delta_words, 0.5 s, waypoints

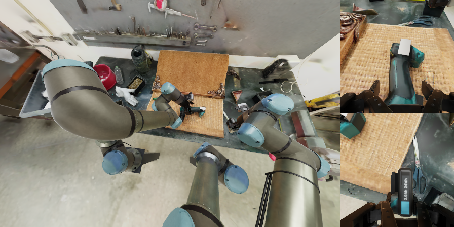R 374 612 146, 9 100 -1, 98 -8 17, 38. L 144 696 321, 62 78 -8, -10 -2 -100, 80. Camera 765, -5 92 38, 100 5 0

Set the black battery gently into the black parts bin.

R right 128 up 9 near 34 tipnear 1 ccw 34 tipleft 4 close 38 L left 52 up 78 away 7 tipaway 0 open 1
